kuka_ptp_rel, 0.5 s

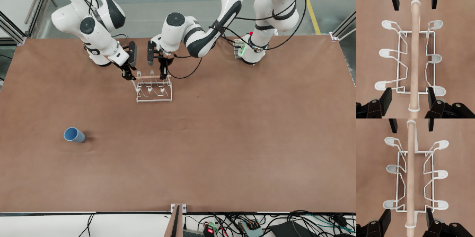R joints 31 -25 10 -158 28 140 -71, 277 -235 216, -3 28 -96, 100 4 -2, 60. L joints -56 16 -10 -114 -3 143 25, 278 -80 219, 2 -27 -96, -100 -4 -1, 60. Camera 858 28 1057, -35 -2 -94, 0 100 -2

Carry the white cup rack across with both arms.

R: PTP_REL {A1 -1.03, A2 -3.55, A3 -0.64, A4 1.68, A5 -1.52, A6 -4.96, A7 0.77}
R: GRIP(62.1)
L: PTP_REL {A1 0.07, A2 -2.87, A3 0.39, A4 0.63, A5 -0.53, A6 -3.69, A7 0.20}
L: GRIP(62.3)
